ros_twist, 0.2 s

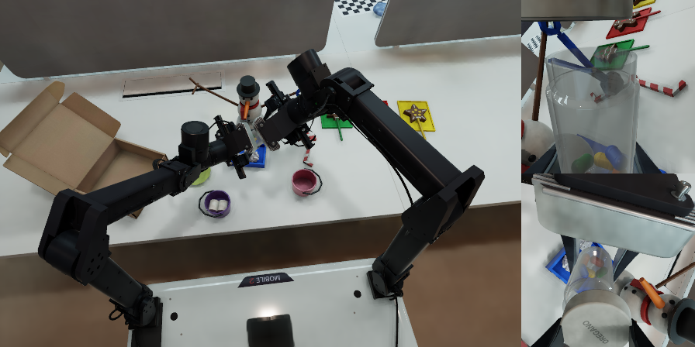R 353 -58 250, 31 53 -79, 68 46 57, 43. L 377 -12 171, 48 -81 -33, -82 -28 -50, 44. Camera -101 5 824, 49 -3 -87, -11 -99 -2

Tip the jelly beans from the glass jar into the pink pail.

right_twist: {linear: {x: -0.002, y: 0.003, z: -0.001}, angular: {x: 0.00, y: 0.00, z: 0.00}}
right_gripper: {position: 0.000}
left_twist: {linear: {x: 0.000, y: 0.000, z: 0.000}, angular: {x: 0.00, y: 0.00, z: 0.00}}
left_gripper: {position: 0.000}
